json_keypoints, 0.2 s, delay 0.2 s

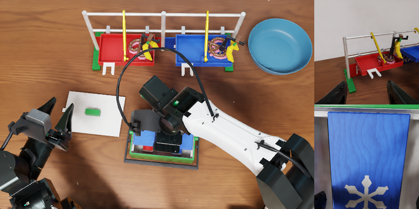R 240 21 80, 3 19 -98, 100 -8 1, 88. L 257 257 239, 93 -36 -3, -36 -93 0, 41. Camera 28 32 901, 33 1 -94, 1 -100 -1
{"right": {"points": [237.2, -1.4, 198.0, 186.4, 25.3, 79.6, 294.1, 16.6, 80.7]}, "left": {"points": [145.2, 299.4, 243.0, 246.4, 228.3, 239.4, 268.1, 285.1, 239.2]}}

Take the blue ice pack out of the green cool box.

{"right": {"points": [234.5, -2.8, 185.2, 181.5, 22.0, 67.3, 289.4, 12.6, 66.6]}, "left": {"points": [145.2, 299.3, 243.1, 246.3, 227.8, 239.4, 268.2, 285.5, 239.2]}}
